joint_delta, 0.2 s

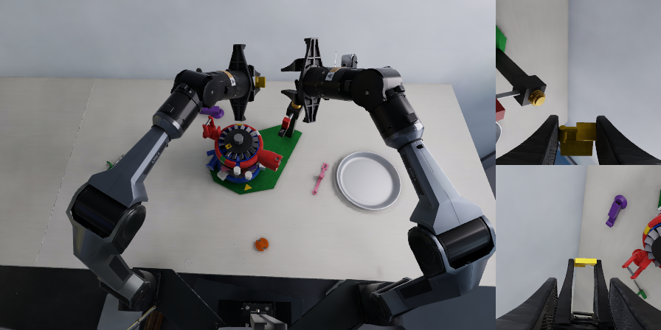R joints 18 100 -104 23 50 88, 428 -43 364, 55 57 -61, -70 -8 -71, 40. L joints -27 106 -100 -13 39 -101, 464 33 314, 63 -46 -62, 71 3 70, 27. Camera -17 24 871, 42 2 -91, 5 -100 0

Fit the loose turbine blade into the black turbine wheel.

R501500499497497501501 L481504477484492486489
